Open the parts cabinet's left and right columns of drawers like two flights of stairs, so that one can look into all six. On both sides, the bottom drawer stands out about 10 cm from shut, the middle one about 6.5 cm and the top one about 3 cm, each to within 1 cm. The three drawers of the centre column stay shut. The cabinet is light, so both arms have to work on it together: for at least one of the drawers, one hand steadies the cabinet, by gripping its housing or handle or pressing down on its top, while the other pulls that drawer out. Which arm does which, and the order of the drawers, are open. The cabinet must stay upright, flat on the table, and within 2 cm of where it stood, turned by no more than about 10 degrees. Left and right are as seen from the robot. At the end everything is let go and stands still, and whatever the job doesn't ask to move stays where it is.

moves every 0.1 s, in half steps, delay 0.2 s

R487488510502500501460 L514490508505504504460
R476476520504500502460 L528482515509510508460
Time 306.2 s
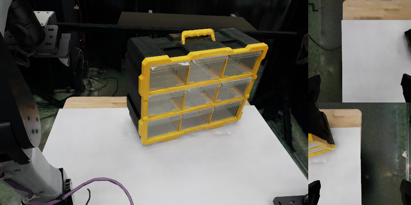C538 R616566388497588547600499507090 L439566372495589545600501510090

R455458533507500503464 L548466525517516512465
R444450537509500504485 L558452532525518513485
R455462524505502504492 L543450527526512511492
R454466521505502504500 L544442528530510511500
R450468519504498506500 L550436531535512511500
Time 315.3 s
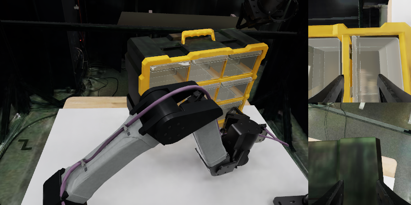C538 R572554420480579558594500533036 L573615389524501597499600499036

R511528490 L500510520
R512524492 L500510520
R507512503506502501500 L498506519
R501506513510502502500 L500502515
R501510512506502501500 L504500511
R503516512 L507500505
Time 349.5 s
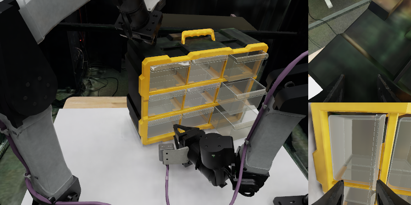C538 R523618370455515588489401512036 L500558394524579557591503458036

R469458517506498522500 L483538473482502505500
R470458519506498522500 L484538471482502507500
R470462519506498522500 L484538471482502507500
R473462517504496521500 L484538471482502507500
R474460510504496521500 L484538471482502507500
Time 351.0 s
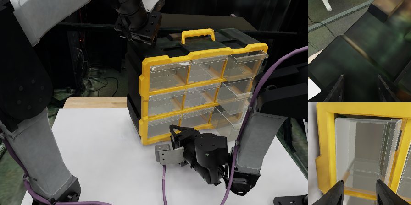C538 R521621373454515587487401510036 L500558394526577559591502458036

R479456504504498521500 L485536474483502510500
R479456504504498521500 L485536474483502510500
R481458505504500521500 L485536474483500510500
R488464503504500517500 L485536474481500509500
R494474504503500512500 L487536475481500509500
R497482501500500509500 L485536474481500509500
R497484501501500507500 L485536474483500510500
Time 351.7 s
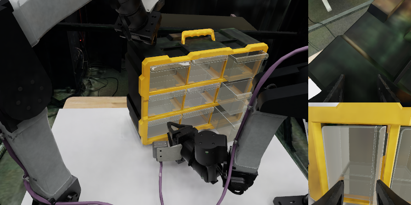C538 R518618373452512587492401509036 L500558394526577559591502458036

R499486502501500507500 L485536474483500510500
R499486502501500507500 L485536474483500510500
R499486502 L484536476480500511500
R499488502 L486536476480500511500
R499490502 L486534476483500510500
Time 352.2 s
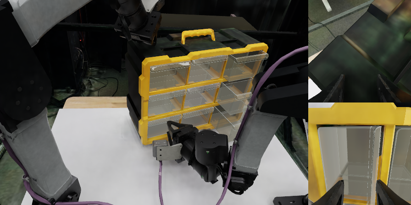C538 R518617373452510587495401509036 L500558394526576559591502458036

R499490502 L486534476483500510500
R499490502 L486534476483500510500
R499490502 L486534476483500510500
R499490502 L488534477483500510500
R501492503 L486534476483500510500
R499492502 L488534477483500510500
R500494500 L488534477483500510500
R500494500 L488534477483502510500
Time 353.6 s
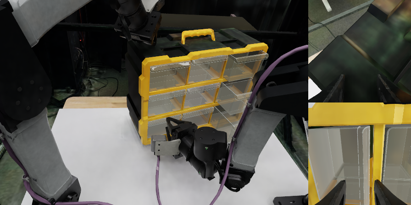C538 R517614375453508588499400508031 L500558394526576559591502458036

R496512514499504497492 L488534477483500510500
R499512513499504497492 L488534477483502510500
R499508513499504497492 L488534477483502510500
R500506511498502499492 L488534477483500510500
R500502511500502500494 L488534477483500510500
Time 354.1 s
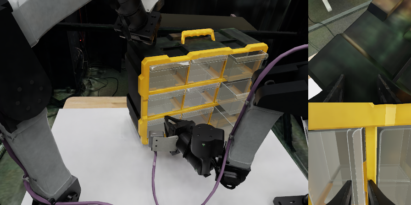C538 R516613377455506589502400507016 L500558394526577559591502458036

R499500506499502502495 L488534477483500510500
R502500505500502500495 L488534477483500510500
R508502486499502502495 L488534477483500510500
R516502468499502502506 L488534477483500510500
R528502440 L488534477483502510500
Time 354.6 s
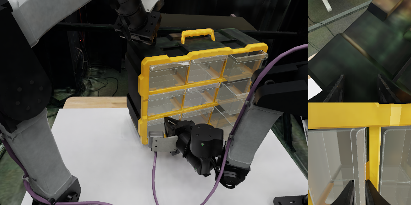C538 R516613377455506589500400507011 L500558394526577559591502458036

R537502425 L488534477483502510500
R533502440 L488534477483500510500
R529502449497504503500 L488534477483500510500
R528502456497504503500 L488534477483500510500
R527502453497504503500 L488534477483500510500
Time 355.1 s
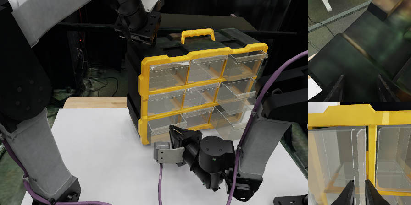C538 R519613367454506589500400506011 L500558394526577559591502458036

R527502459497504503500 L488534477483500510500
R520502474497504503500 L488534477483500510500
R519502478497504503500 L488534477483502510500
R518502479496504505500 L488534477483502510500
R519502478496504505500 L488534477483500510500
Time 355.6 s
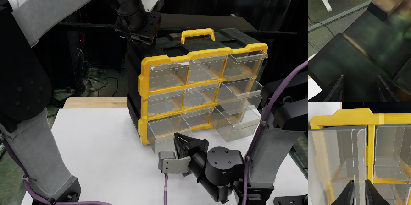C538 R522613360454506589499400506011 L500558394526577559591502458036

R519502478497504503500 L488534477483500510500
R518502479497504503500 L488534477483500508500
R518502479497504503500 L488534477483500510500
R516502483498504505500 L488534477483500510500
R516502489498504505500 L488534477483502510500
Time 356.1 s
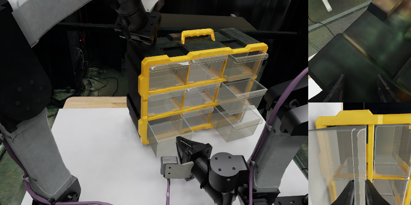C538 R524613357455506589499400507011 L500558394526577559591502458036

R513502495 L488534477483502510500
R512502497 L488534477483500510500
R512502497 L488534477483500510500
R512502497 L488534477483500510500
R512502497 L488534477483500510500
R510502498 L488534477483500510500
R511502500 L488534477483500510500
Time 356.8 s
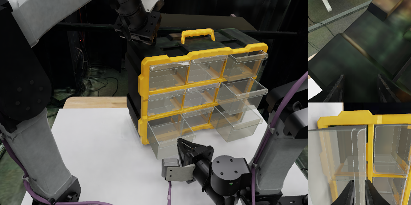C538 R524613355454506589499400507011 L500558394526577559591502458036

R509502504 L488534477483502510500
R509502504 L488534477483502510500
R509502504 L488534477483500510500
R507502503 L488534477483500510500
R509502504 L488534477483500510500
R509502504 L488534477483500510500
R509502504 L488534477483500510500
R509502504 L487534479483500510500
R509502504 L488534477483500510500
R507502505 L488534477483502510500
R507502505 L488534477483502510500
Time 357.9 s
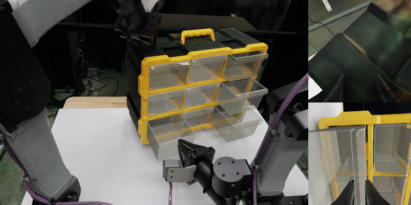C538 R524613354454506589501400507011 L500558394526577559591502458036

R507502505 L488534477483500510500
R507502503 L488534477483500510500
R507502503 L488534477483500508500
R507502503 L488534477483500510500
R507502505 L488534477483500510500
R507502505 L488534477483502510500
R505500502501502498525 L488534477483502510500
R505500502501502498525 L488534477483500510500
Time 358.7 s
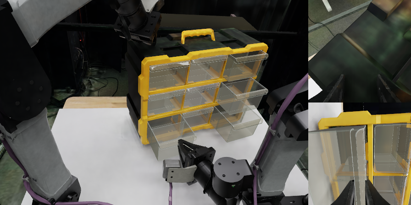C538 R525613354454506589502400508011 L500558394526577559591502458036

R500498500502500496515 L488534477483500510500
R491494496502496495500 L488534477483500510500
R492496483503494493500 L488534477483500510500
R495496472501494492500 L488534477483500510500
R499482462504492491500 L488534477483500510500
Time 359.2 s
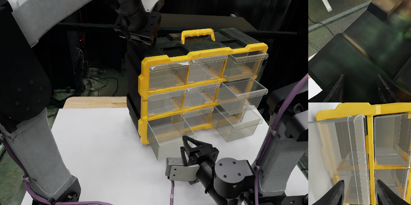C538 R527613355458506591505401509035 L500558394526577559591502458036

R501468459505492489500 L488534477483502510500
R496440479509494489500 L488534477483502510500
R488420497512494488500 L488534477483500510500
R472420534514494482500 L490534478483500510500
R456428559516492479500 L488534477483500510500
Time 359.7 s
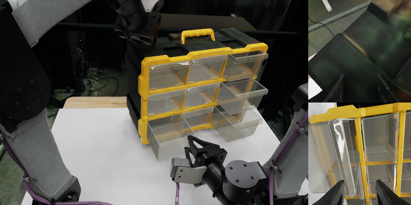C538 R529606350457504590510401509035 L500558394526577559591502458036

R443448575516490474500 L488534477483500510500
R434464565516484474500 L488534477483500510500
R433474549513480475500 L488534477483502510500
R440482528511480479500 L488534477483502510500
R444492523509480480500 L488534477483500510500
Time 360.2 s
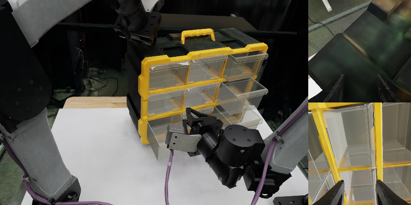C538 R528594363463500593511401504035 L500558394526577559591502458036

R447500521509482480500 L488534477483500510500
R450502524509484480500 L488534477483500510500
R452502520507484479500 L488534477483500510500
R456500516509484480500 L488534477483500510500
R459502508508484482500 L488534477483502510500
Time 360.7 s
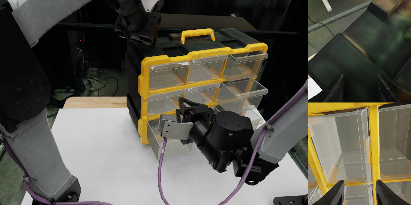C538 R523591370461498592510401502035 L500558394526577559591502458036

R462504507506486481500 L488534477483502510500
R461504509507486484500 L490534478483500510500
R460502511507486484500 L488534477483500510500
R461504514507488484500 L488534477483500510500
R462502507507488484500 L488534477483502510500
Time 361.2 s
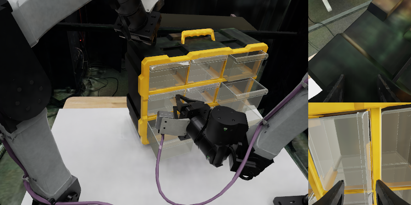C538 R521591373460498592509400502035 L500558394526577559591502458036

R464502502507488484500 L488534477483500510500
R468502499507486484500 L488534477483500510500
R470504498507488484500 L488534477483500510500
R470504498507488484500 L488534477483500510500
R470504498507488484500 L488534477483500510500
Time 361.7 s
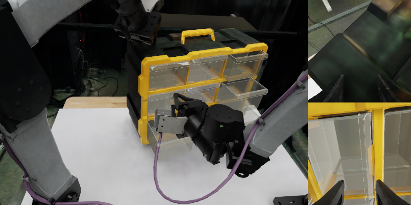C538 R520591375460498592509400502035 L500558394526577559591502458036

R470502498506488485500 L488534477483500510500
R470502498506488485500 L488534477483502510500
R472502499506488485500 L488534477483502510500
R470502498506488485500 L488534477483500510500
R470502498506488485500 L488534477483500510500
R472502499506488485500 L488534477483500510500
R472502499506488485500 L488534477483500510500
R472502499506488485500 L488534477483500510500
R472502499506488485500 L488534477483500510500
R472502499506488485500 L488534477483502510500
R475500498506490487500 L488534477483502510500
R477500497506492487500 L488534477483500510500
R479500497506492487500 L488534477483500510500
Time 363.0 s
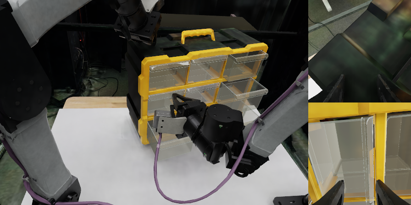C538 R519592375458498591507400501035 L500558394526577559591502458036

R479502497506492487500 L488534477483500510500
R479502497505492489500 L488534477483500510500
R479502497505492489500 L488534477483500510500
R479502497505492489500 L488534477483500510500
R479502497505492489500 L488534477483502510500
R479502497505492489500 L488534477483502510500
R479502497505492489500 L488534477483500510500
R481500498504494491500 L488534477483500510500
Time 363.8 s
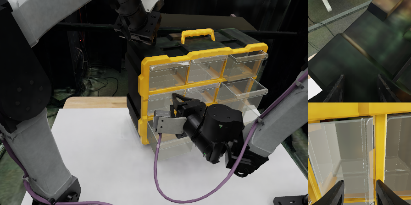C538 R519592375458498591506400501035 L500558394526577559591502458036

R489500500503496493500 L488534477483500510500
R494502499 L488534477483500510500
L488534477483500510500
L488534477483500510500
L488534477483502510500
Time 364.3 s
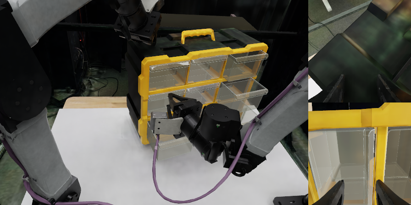C538 R516592375455498589503400499035 L500558394526577559591502458036

L488534477483502510500
L488534477483500510500
R495496511500502500495 L488534477483500510500
R493492521501504503495 L488534477483500510500
R491488525500506504492 L488534477483500510500
R493492521500506504492 L488534477483500510500
R496492509501502503492 L490534478483502510500
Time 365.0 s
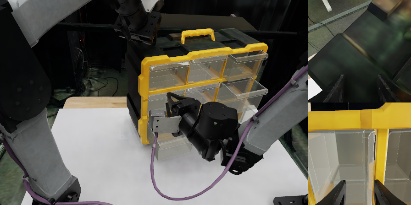C538 R515591377456498590503400499030 L500558394526577559591502458036

R498494510499502502492 L489534480483502508500
R499494508499502502492 L490534478483502508500
R500494509499502502492 L490534478483502508500
R501496507499502502493 L492532479483502508500
R502498505499500502494 L492532479483502508500
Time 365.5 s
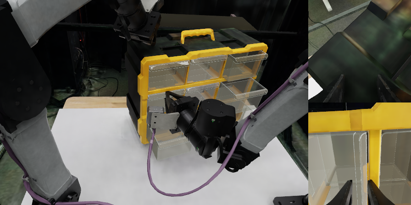C538 R515589377457496590505400498017 L499558394526577559591502458036

R503500503498500499495 L492534479483502508500
R504500502498500499495 L492534479483502508500
R512500483498500499495 L492534479483502508500
R518500464498500499506 L492534479483502508500
R526502450 L492534479483502508500
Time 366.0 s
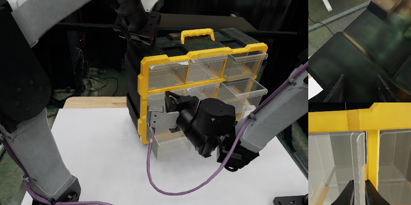C538 R515589378457496590505400498011 L499558394526577559591502458036

R530502441 L492534479483502508500
R530502447 L492534479483502508500
R526502457 L492534479483502508500
R524502465 L492534479483502508500
R522502470 L492534479483502508500
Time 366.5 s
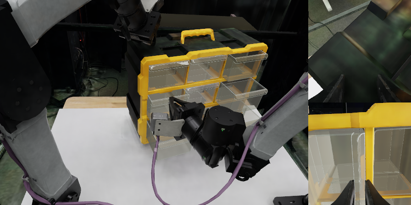C538 R517589370457496590504400498011 L499558394526577559591502458036

R521502472 L492534479483502508500
R520502474 L492534479483502508500
R520502474 L492534479483502508500
R520502474 L492534479483502508500
R518502479 L492532479483502508500
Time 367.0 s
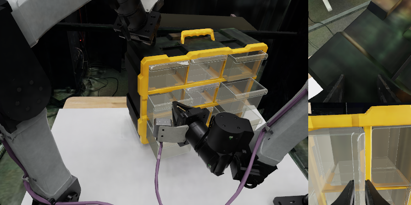C538 R519589366457496590504400498011 L499558394526577559591502458036

R515502485 L492534479483502508500
R513502490 L492534479483502508500
R513502490 L492534479483502508500
R511502494 L492534479483502508500
R511502496 L492534479483502508500
